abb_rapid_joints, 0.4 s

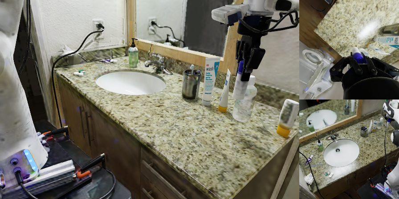R joints -19 22 -22 -93 10 113 6, 519 -402 191, 3 0 -100, 77 64 2, 36. Camera -89 -585 377, 67 60 -43, 68 -74 2
MoveAbsJ [-19.3,22.0,-22.2,-93.2,9.7,113.3,5.6], vmax, fine, tool0;
g_MoveTo 36.4;

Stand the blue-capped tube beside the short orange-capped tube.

MoveAbsJ [-27.1,47.6,-21.6,-49.9,15.4,93.6,14.9], vmax, fine, tool0;
g_MoveTo 0.0;
